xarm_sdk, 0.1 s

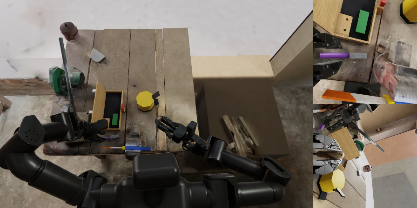R 368 -25 263, 61 78 -13, 74 -62 -28, 19. L 324 304 104, 6 -27 -96, -98 -20 -1, 29. Camera 17 -13 1265, 41 0 -91, -1 -100 0
right.set_servo_cartesian([368.3, -25.1, 263.0, -115.6, -72.0, -13.2])
right.set_gripper_position(161)
left.set_servo_cartesian([324.3, 303.6, 103.7, -179.3, -16.0, -78.9])
left.set_gripper_position(242)

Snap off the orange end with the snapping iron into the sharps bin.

right.set_servo_cartesian([350.2, -38.8, 251.2, -122.4, -78.6, -11.6])
right.set_gripper_position(0)
left.set_servo_cartesian([321.6, 299.0, 99.5, -179.7, -15.1, -79.4])
left.set_gripper_position(248)
